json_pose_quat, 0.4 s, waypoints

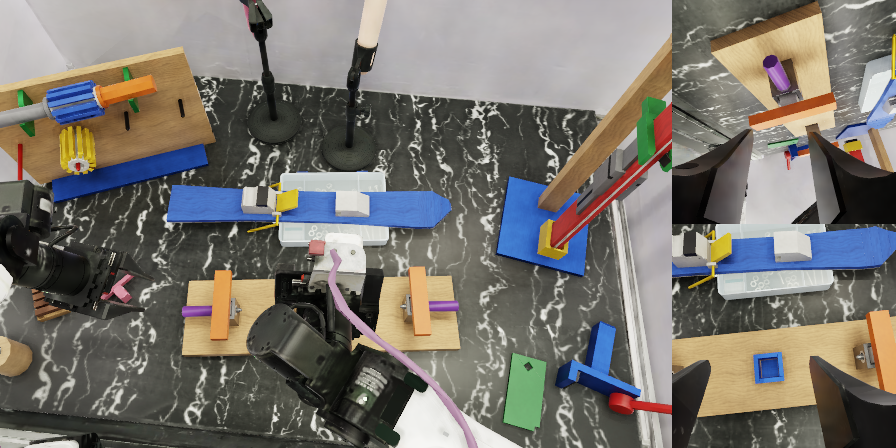R 270 -17 222, 89 8 -46, 6 -100 -6, 75. L 252 266 151, 14 -33 -93, 97 -14 20, 41. Camera 57 -41 893, 41 3 -91, 10 -100 1
{"right": {"position": [0.270, -0.017, 0.222], "rotation": [0.039, -0.853, -0.010, -0.520], "gripper": 0.075}, "left": {"position": [0.252, 0.266, 0.151], "rotation": [0.175, 0.755, 0.631, -0.051], "gripper": 0.041}}

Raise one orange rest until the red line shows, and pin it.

{"right": {"position": [0.246, 0.024, 0.186], "rotation": [0.002, -0.885, -0.032, -0.464]}, "left": {"position": [0.245, 0.256, 0.133], "rotation": [0.186, 0.684, 0.692, -0.138], "gripper": 0.042}}
